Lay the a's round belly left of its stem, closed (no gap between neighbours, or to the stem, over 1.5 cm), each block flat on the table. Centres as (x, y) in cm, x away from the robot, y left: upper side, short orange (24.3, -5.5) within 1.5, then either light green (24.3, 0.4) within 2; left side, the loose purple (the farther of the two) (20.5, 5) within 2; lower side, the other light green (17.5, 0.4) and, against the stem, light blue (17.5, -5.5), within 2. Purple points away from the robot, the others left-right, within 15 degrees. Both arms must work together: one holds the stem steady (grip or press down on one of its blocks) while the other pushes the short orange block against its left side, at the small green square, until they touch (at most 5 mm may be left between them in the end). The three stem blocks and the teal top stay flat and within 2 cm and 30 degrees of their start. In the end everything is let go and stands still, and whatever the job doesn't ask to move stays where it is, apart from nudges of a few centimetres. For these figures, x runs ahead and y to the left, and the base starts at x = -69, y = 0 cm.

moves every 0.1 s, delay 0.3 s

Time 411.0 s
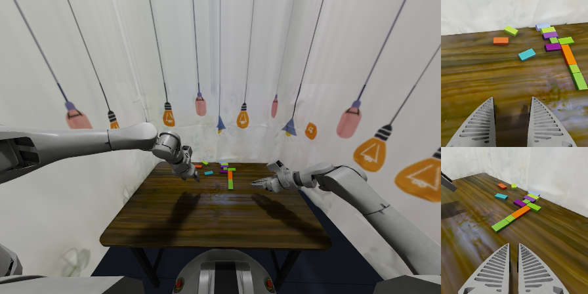C528 R547626384447565555573500569014e606592262 L463622387507588548599500486070e394518299 E500527

B521494500
B521493500
B521493500
B522493500
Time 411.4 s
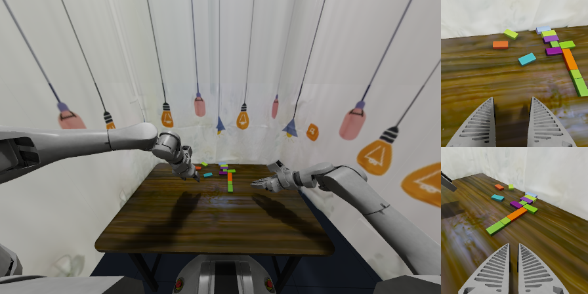C527 R548624387447565555572500569014e608589265 L464619390507588548599500486070e396515302 E500527

B522493500
B522494500
B522494500
B522494500
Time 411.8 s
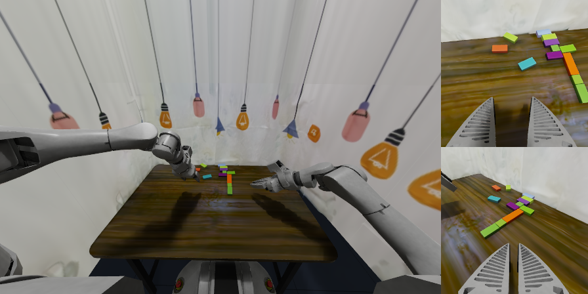C527 R545628385448565555573500569014e603593262 L460624388507588548599500485070e392519300 E500527

B522494500
B522494500
B522493500
B522493500
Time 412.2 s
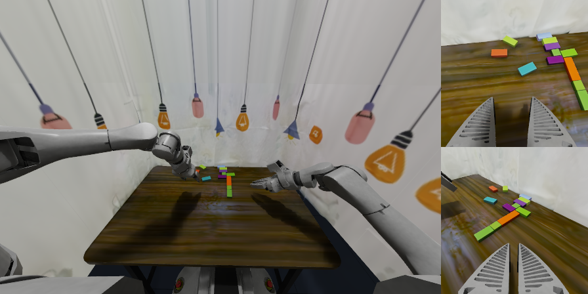C527 R547630385448565556573500568014e605595262 L463626390507588547599500484070e393521302 E500527

B522493500
B522493500
B522494500
B522494500
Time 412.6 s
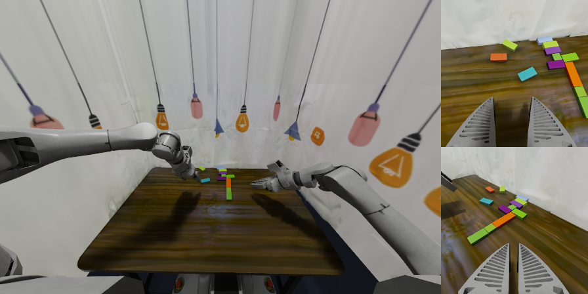C528 R546631382447565554572500570014e607596260 L462626384506588548599500487070e395522295 E500527

B522494500
B522494500
B522494500
B522493500
